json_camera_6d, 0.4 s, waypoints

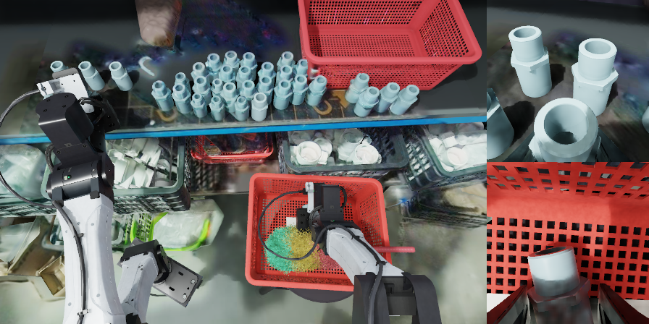R 189 158 841, -1 4 100, 100 -3 1, 48. L -326 -130 613, -36 -66 66, 92 -34 16, 34. Camera 800, 0 -42 -91
{"right": {"position": [0.189, 0.158, 0.841], "rotation": [-0.034, -0.999, 0.040, 0.999, -0.034, 0.010], "gripper": 0.048}, "left": {"position": [-0.326, -0.130, 0.613], "rotation": [-0.120, -0.670, -0.733, 0.925, -0.343, 0.163], "gripper": 0.034}}

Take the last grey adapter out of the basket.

{"right": {"position": [0.188, 0.164, 0.846], "rotation": [-0.032, -0.998, 0.059, 0.999, -0.031, 0.014], "gripper": 0.005}, "left": {"position": [-0.325, -0.127, 0.616], "rotation": [-0.123, -0.680, -0.723, 0.925, -0.342, 0.165], "gripper": 0.052}}
